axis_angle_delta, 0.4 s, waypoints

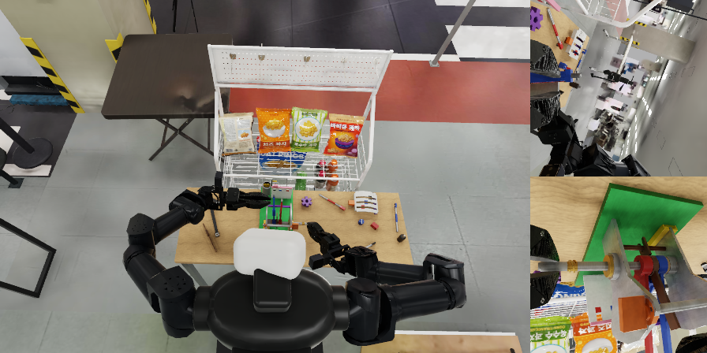R 389 -180 76, 78 47 -43, 49 -3 87, 11. L 444 0 199, -6 -100 0, -94 6 34, 21. Camera -112 20 1347, 50 -1 -86, 0 -100 1

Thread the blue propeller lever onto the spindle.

right position: 0.1 0.3 0.0; rotation: -0.40 0.91 0.14 0.1; gripper: 0.0
left position: 0.1 1.2 0.6; rotation: 0.51 -0.57 0.65 0.1; gripper: 2.2
